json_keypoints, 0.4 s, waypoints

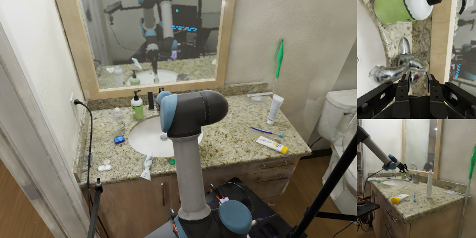R 734 -269 130, 68 -43 -59, 50 -32 80, 27. Camera -204 453 995, 56 -51 -65, -67 -74 0
{"arm": {"points": [652.9, -216.9, 201.5, 722.5, -261.1, 111.2, 746.4, -276.0, 149.2]}}

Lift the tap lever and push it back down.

{"arm": {"points": [687.4, -240.5, 239.9, 742.2, -275.1, 136.2, 771.5, -293.5, 168.6]}}
